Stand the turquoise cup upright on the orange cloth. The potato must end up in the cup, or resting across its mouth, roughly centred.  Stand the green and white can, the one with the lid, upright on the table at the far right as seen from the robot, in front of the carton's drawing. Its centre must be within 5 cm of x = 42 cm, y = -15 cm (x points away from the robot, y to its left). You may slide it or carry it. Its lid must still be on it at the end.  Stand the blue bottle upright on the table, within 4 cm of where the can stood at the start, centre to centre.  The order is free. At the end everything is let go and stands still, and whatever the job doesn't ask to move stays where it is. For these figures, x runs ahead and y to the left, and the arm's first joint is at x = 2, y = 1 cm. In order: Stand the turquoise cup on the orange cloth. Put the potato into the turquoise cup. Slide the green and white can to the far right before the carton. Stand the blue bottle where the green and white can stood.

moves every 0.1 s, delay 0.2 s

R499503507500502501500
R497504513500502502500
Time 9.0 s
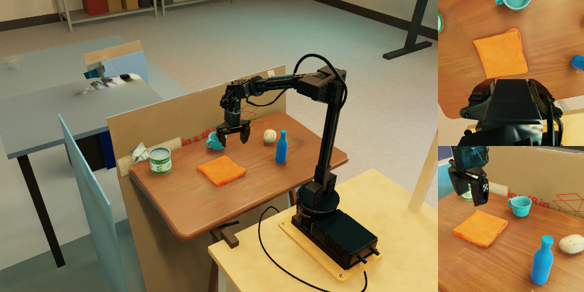C535 R509654472499600501406500465051

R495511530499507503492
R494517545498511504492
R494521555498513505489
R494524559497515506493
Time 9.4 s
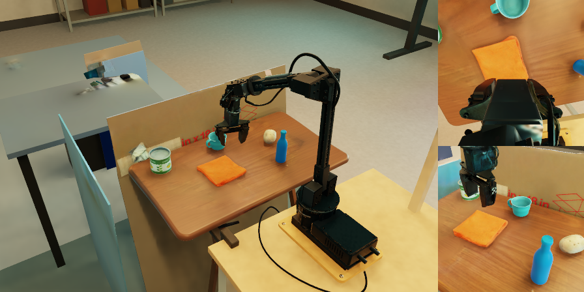C535 R508657479497600500404497472046

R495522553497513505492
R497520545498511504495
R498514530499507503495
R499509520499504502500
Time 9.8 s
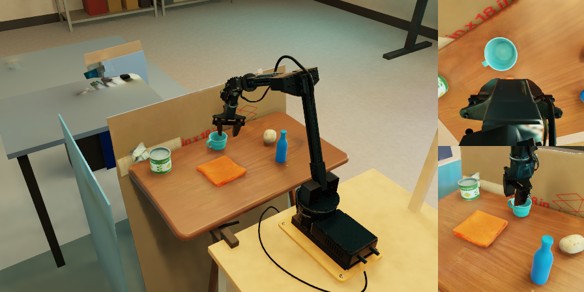C535 R505665501488599498401488491034

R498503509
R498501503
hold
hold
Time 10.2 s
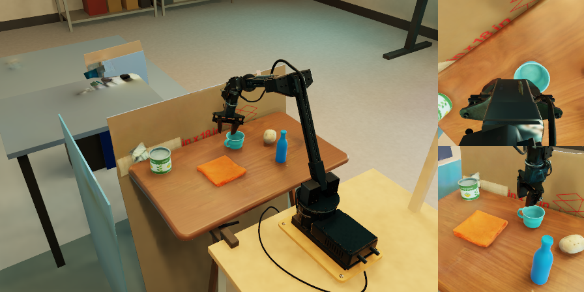C535 R504668508485599499401485497031

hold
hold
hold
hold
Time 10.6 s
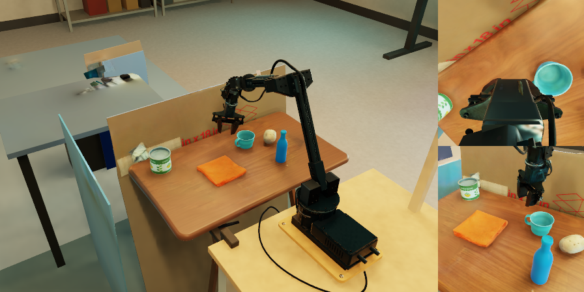C535 R504668508485599498401485497031

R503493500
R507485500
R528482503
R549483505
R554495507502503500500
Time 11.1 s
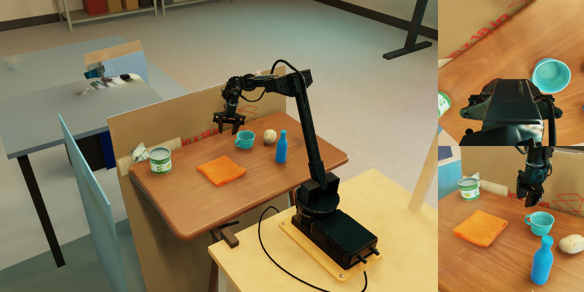C535 R506667507486599496401486496031

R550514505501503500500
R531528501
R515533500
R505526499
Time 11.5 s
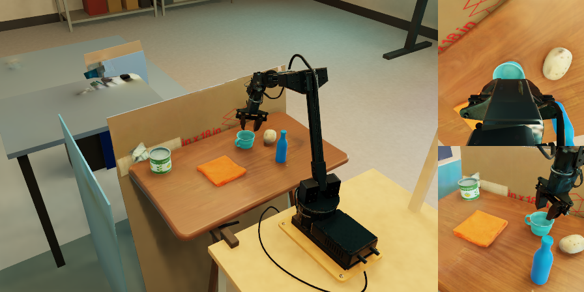C535 R524667510485599498401485496031

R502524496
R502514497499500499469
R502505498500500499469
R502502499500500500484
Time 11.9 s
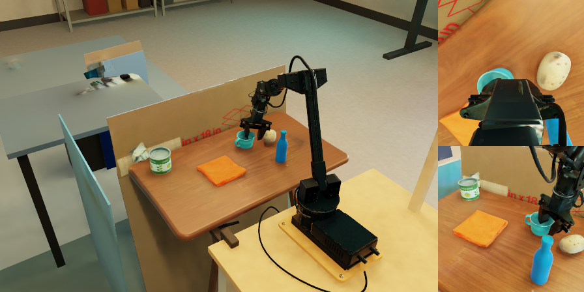C535 R526675511485599499401485497024

R502502499
R501501498
R502502499
R500495496
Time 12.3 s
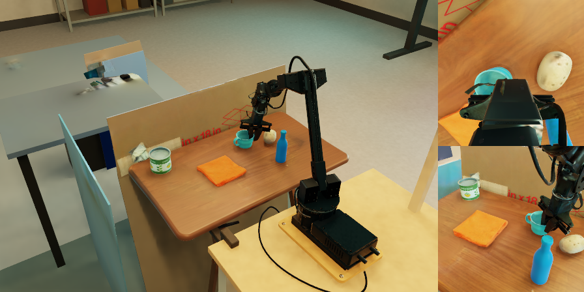C535 R526676510485599499401485497005

R497488494
R488483478
R478481463
R470482453
R462486447502496500496
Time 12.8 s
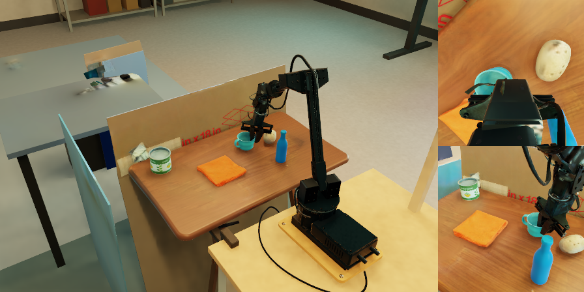C535 R526675505485599497401485501005

R464492446501496500496
R467494450502496500496
R476501463502496500496
R482506476502496501496
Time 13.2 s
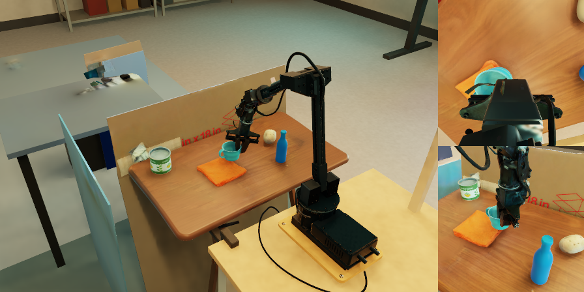C535 R513671485486599496401486502005

R491508488
R496508495
R498505497
R498501497
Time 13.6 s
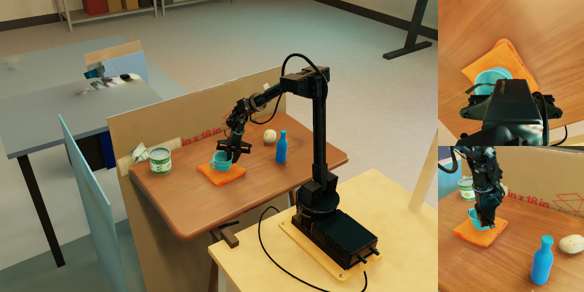C535 R508673478485599499401485499005

R498501498
R499501497
R499501497
R499501497
R498500497
R499500498
R500501498
hold
R499500499500499500520
R499500499500499500520
R500500500500500500513
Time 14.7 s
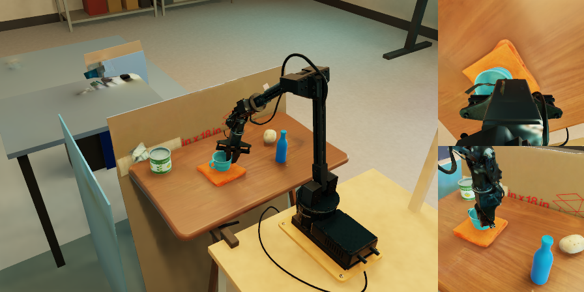C535 R507674478484599500401484498007

R501499503
R500499503
R501499502
hold
R501492503
R501484503
R504471511
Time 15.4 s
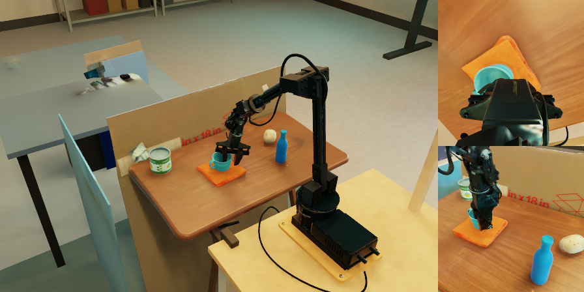C535 R507674476485599498401485497023

R507462520501501500500
R512471539503505499509
R520487551503507496509
R531499556502509495512
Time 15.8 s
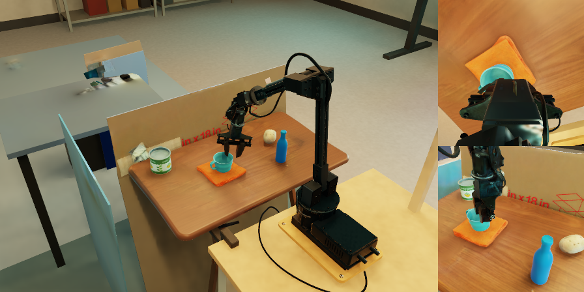C535 R509666479487599495401487498025

R540510555500509494508
R547512551499509494511
R552512548499509494507
R550510540500508495508
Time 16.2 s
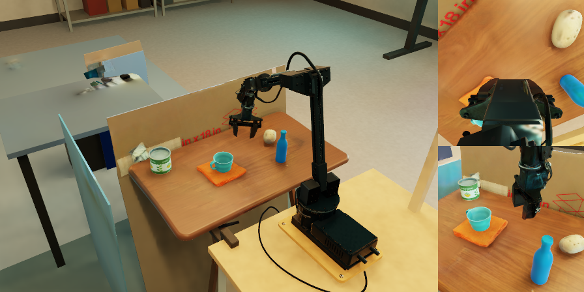C535 R520665500493600499400493507040

R545510532500507496505
R533505520500504497500
R522503513500503499500
R511501507
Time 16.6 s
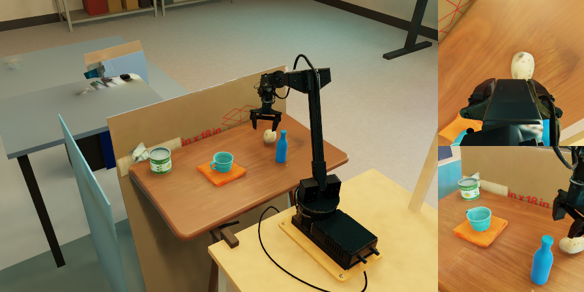C535 R537669514499600499401499516049

R505499503
R503499501
R502498502
R503498502
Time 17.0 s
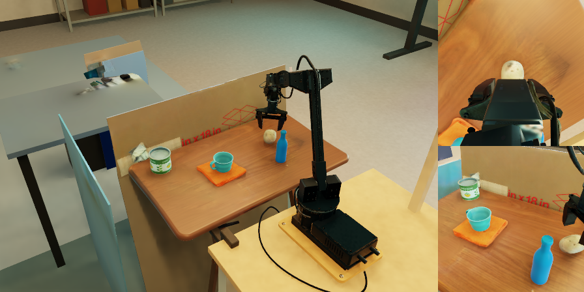C535 R540670517500600499402500518049

R503499501
R502499501
hold
hold
hold
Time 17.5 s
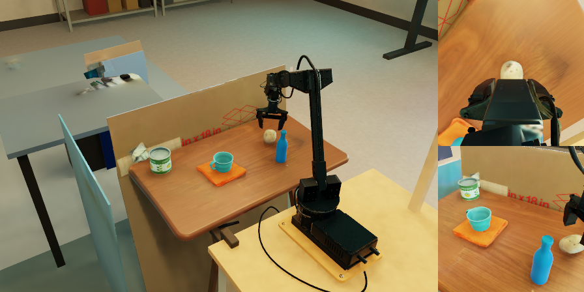C535 R541670517500600499402500518049

R500507499
R499513500
R498520499
R497525497
R498522497
R498519495
R497511496499500500475
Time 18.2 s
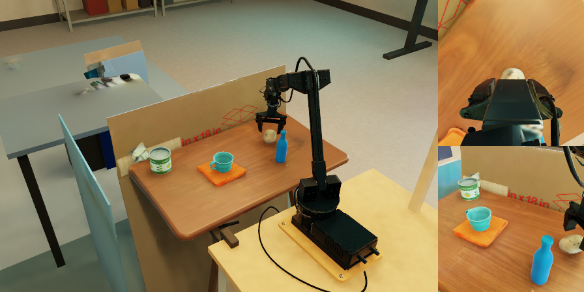C535 R541675518500600501402499518049

R498505497499500500475
R498503497499500500485
R498502498500500500486
R498503498500500500486
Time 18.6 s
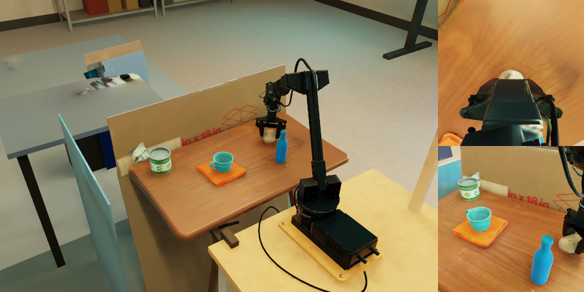C535 R541679518500600500402500518038

R498503497499500500486
R496495495
R494487493
R481478479
R468472465
R455468458
R450470453502497500490
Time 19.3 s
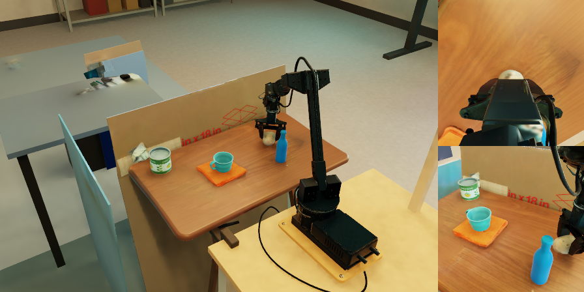C535 R538677512500600497402501521038

R449475450502497500490
R450476450502496501490
R451481452501496501490
R453486453501497501490
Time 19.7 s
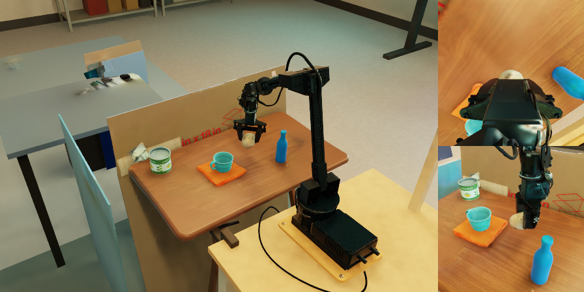C535 R520667494501600497402501521038

R466500464501497500490
R478510475501496500490
R490513488
R496511496
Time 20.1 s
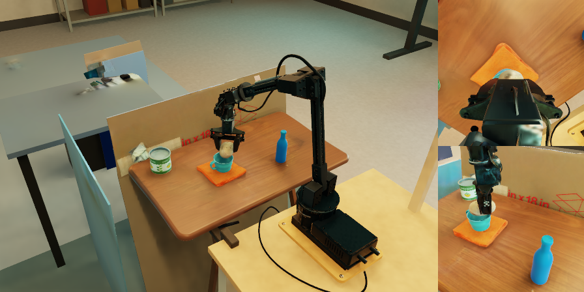C535 R504665479501600498402501519038

R499506498
R499502498
R499501498
R499501498
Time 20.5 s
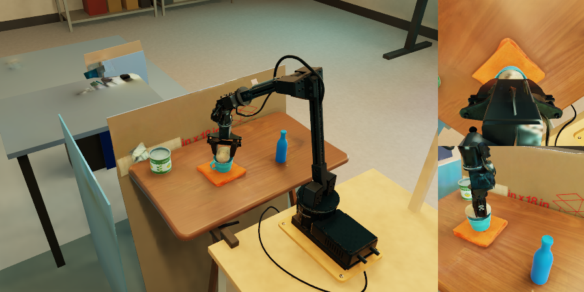C535 R503667478500600499402500518038

hold
R499501499500500500514
R499501499500500500514
R499500499499500500509
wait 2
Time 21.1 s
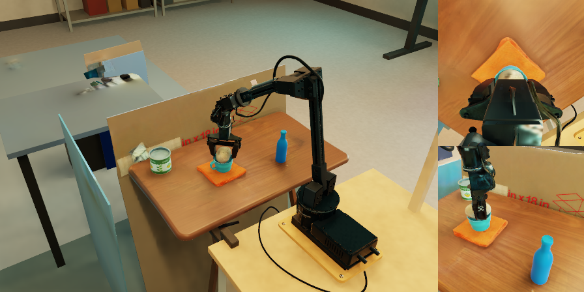C535 R503668477500600499402500518050

hold
R499491500
R499483499
R491472496501501500500
R482462493503502500500
R464473487509505500500
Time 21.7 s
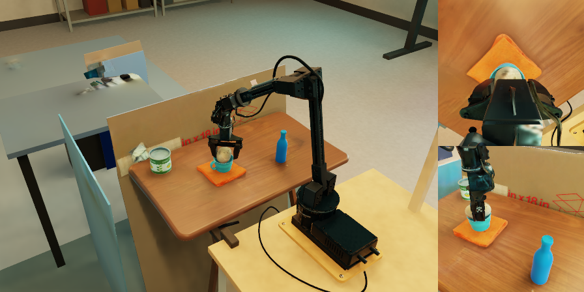C535 R503667475504600495402505519050

R452490482514508498500
R441505479513508496495
R435513481512508495495
R434518488512508494500
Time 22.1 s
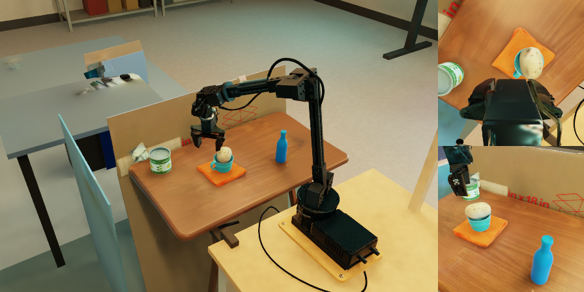C535 R489657472505599510406502533049

R433518495511508495500
R440518500509506496500
R449518503508506496500
R465512504505504498500
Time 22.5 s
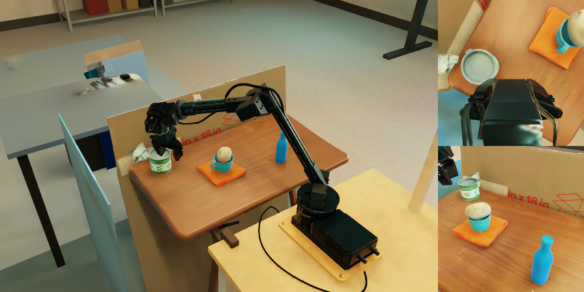C535 R463662469515596525411502546046

R477510503503503499500
R490505502
R497503500
hold
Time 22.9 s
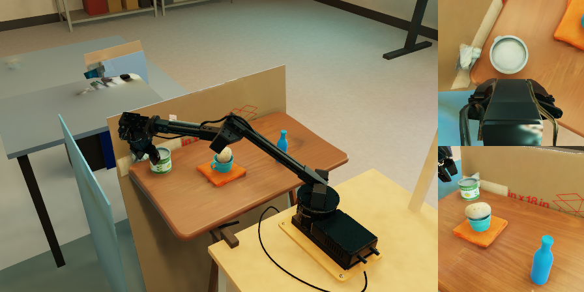C535 R450666471519593530414501552046

R500497501
R500497501
R500498501
hold
R500498501
R500498502
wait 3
R500506502
R501513503
R504524506
R507533509
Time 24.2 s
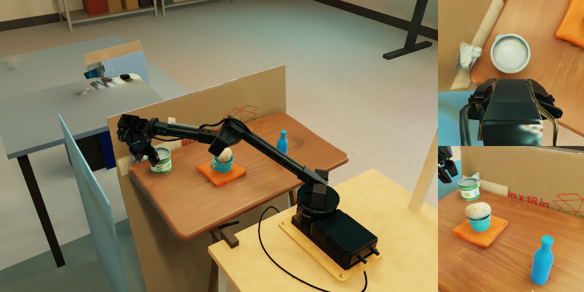C535 R449668471519593531414500551046

R510524514500503499500
R511511517500504499500
R515504528500515500500
R519502537500525500500
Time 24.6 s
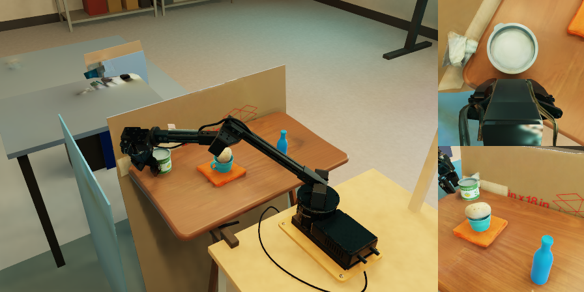C535 R450677472518593531413501549046

R525503540499525499500
R529506540499523499500
R533505537499520500500
R534504534499517501500
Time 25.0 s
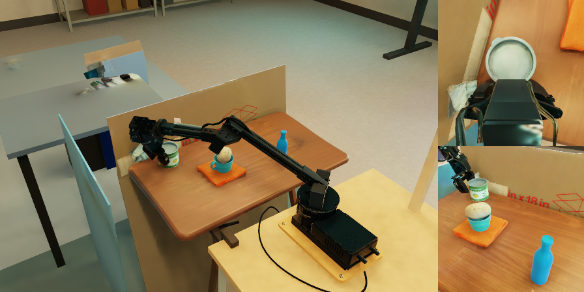C535 R457676485526593526429500570046

R537502531499515500500
R537499529499514501500
R539497529499513501500
R540497527499512501500
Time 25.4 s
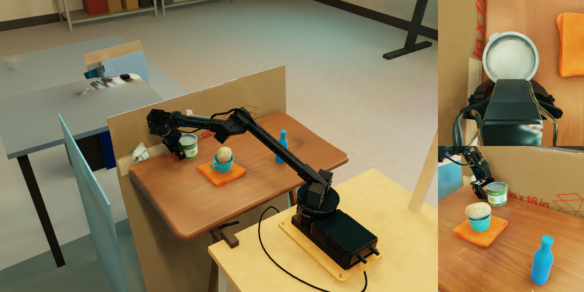C535 R470679496533592519445502583046

R541498524500511501500
R542499523500511501500
R543498522500511501500
R544499521500510501500
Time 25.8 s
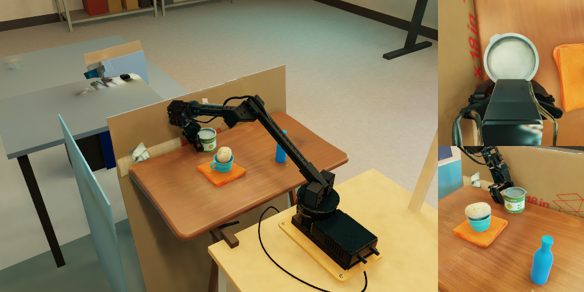C535 R484679506535593515456502590046

R545498519500508500500
R545498518500507500500
R546498517500504501500
R547499516
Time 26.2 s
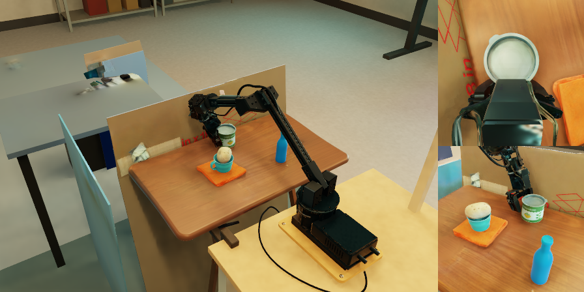C535 R499679513535593511466502594046

R547499515500499500500
R547499515500497500500
R545498515500495500500
R544498514500495500500
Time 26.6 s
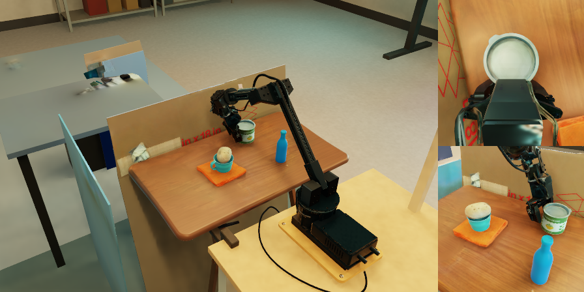C535 R515679519534593512463502593046

R534498511500497500500
R525499508
R514499504
R506500500
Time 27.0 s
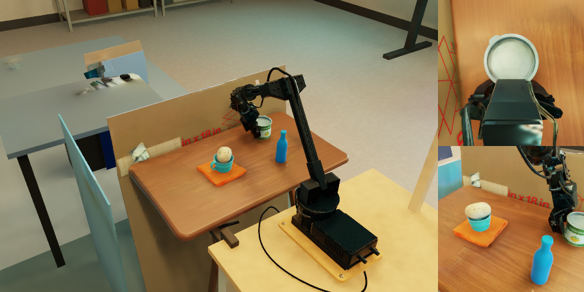C535 R529679524533593514456502590046

R504500500
R504500500
R504500500
R504499500
R503499500
R502500500
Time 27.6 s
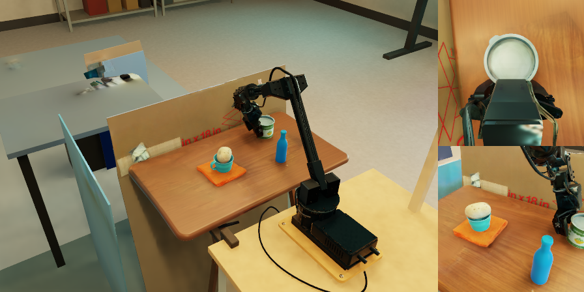C535 R530679524533593514456502590046

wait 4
R495496497
R490492495
R481481488
R474473480
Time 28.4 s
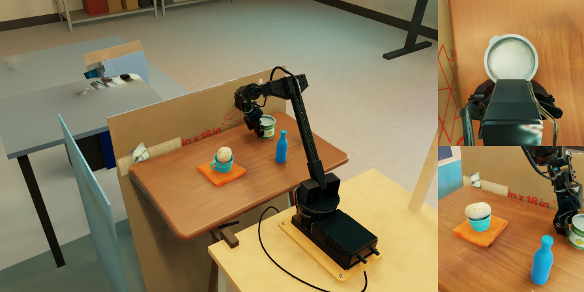C535 R531678524533593514457502590046

R482465469497500509500
R494461462493500518500
R515459462493502520488
R530460463493504519488
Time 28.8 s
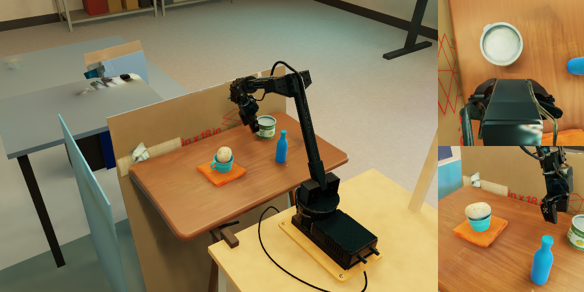C535 R525668515526596510457502590046

R541465465493505518494
R542470465493505517500
R535481470493506517500
R529490476492506518500
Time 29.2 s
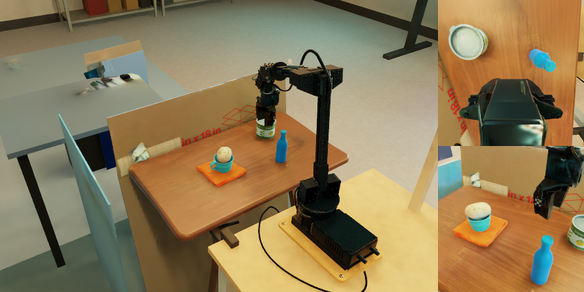C535 R536653500499600498458501591034

R518501485495504511500
R509509494499503503500
R501506497
hold
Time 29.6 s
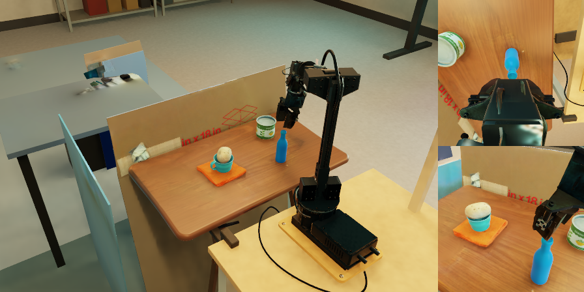C535 R547651492481598490463502593034

R498500500
R498500501
R498500501
hold
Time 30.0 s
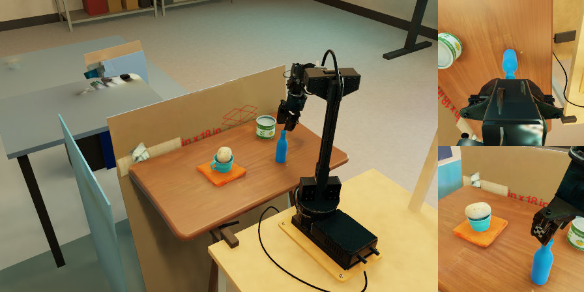C535 R547652491481598490463502593034

hold
R499505500
R499510500
R500517499
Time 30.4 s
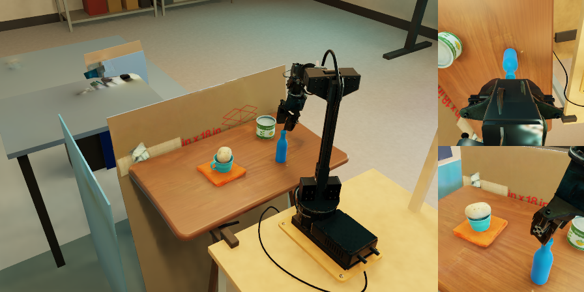C535 R547652491481598491463501593034

R499521499
R499518499
R499516498
R499510499498500500465
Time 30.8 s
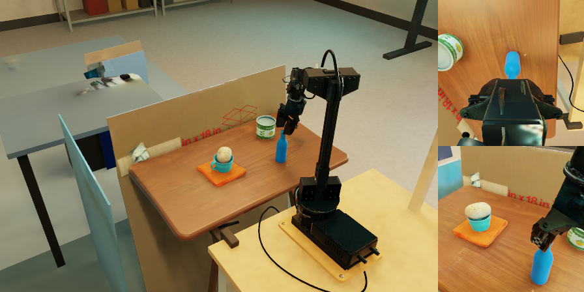C535 R547656492480598494463499593034

R499505499498500500465
R499503499498499500481
R499503499498499500485
R499503499499500500485
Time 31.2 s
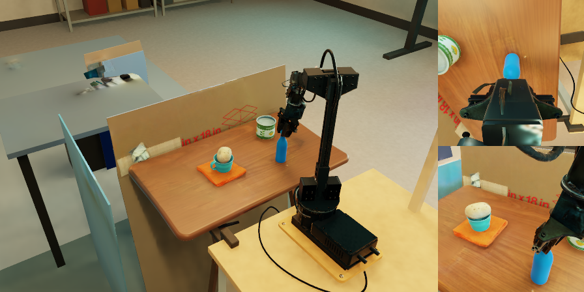C535 R547659492480598493463499593015

R499503499499500500486
R496495499
R493489499
R473484502
R455483503
R438485505502497500490
R431491503501496500490
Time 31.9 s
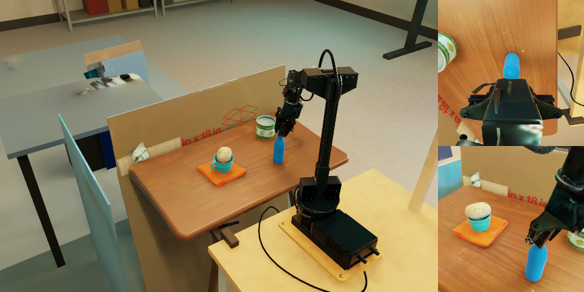C535 R542657491480598490466503594015

R429496500500496500490
R430497497500496500490
R430496494501496500490
R430496492501497500490
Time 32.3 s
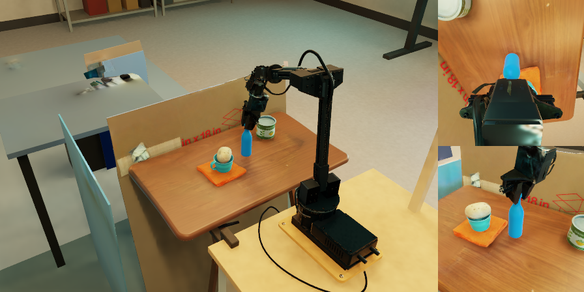C535 R517654493480598491466502594015

R430497488500497500490
R432498486500496500490
R432497483501496500490
R433498480
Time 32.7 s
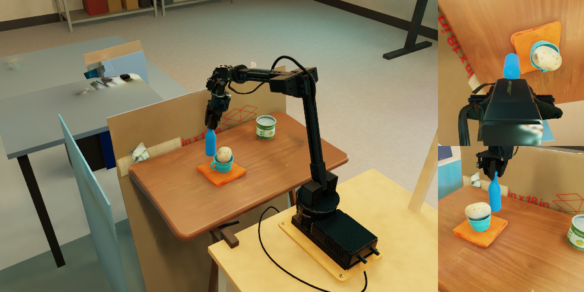C535 R490652491479597490466502594015

R437502479
R441509479
R459517485
R476523490
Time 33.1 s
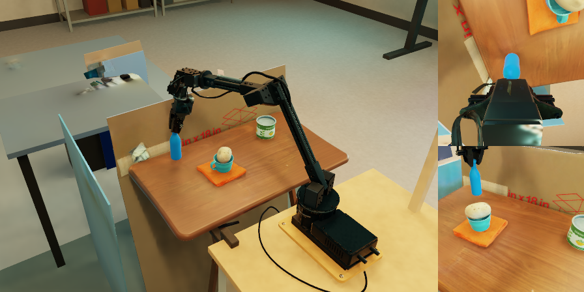C535 R465652486479597490464502593015

R490518495
R496511499
R498505500
R498501499
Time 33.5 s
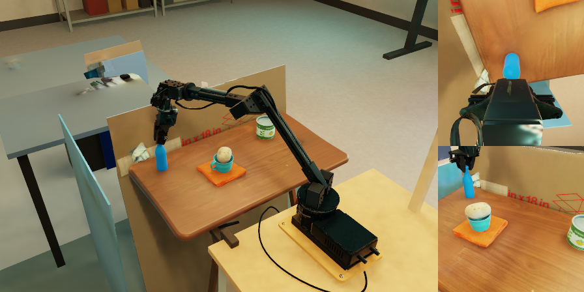C535 R456659482480597489463502593015

R498501499
R498502499
R498502499
R498501499
R499502499
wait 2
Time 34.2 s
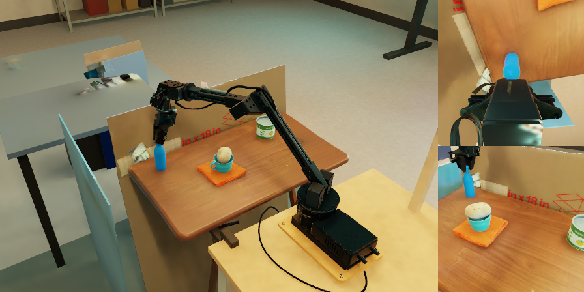C535 R456659483479597490463501593015

hold
hold
hold
hold
hold
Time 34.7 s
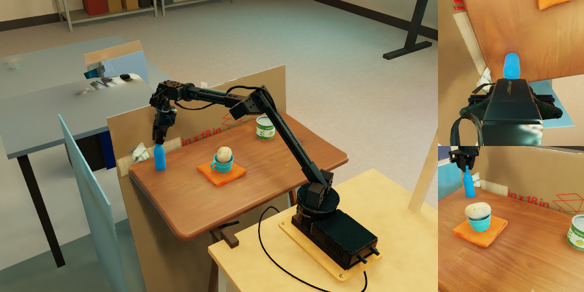C535 R455659483479597491463500593015

R500500500500501499520
R500500500500501499520
R500501500500500500514
R500495500
R500494501
